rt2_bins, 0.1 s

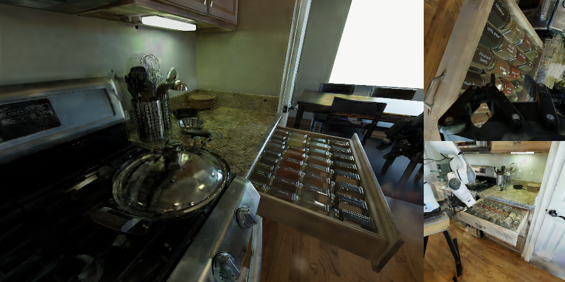R 364 -246 60, 32 60 -73, 35 64 68, 52. Camera 196 483 358, 79 -42 -46, -47 -88 -1

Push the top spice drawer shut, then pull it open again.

0 126 119 121 132 126 123 105
